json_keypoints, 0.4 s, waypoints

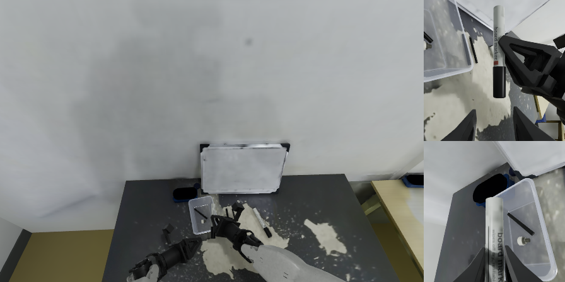R 482 40 141, 67 58 -47, 12 -71 -69, 18. L 389 109 145, 57 -75 -34, -15 -50 85, 35. Base. Camera 161 62 1001, 65 0 -76, 1 -100 2
{"right": {"points": [402.1, -29.5, 197.2, 479.9, 53.1, 153.8, 484.5, 26.1, 127.4]}, "left": {"points": [321.4, 198.7, 186.1, 385.4, 94.9, 168.7, 393.5, 122.4, 121.7]}, "base": [0.0, 0.0, 0.000]}

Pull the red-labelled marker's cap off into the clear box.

{"right": {"points": [399.7, -28.4, 195.8, 478.6, 48.0, 146.4, 481.1, 33.8, 132.5]}, "left": {"points": [319.2, 184.3, 182.8, 382.6, 79.9, 166.5, 391.0, 107.7, 118.3]}}
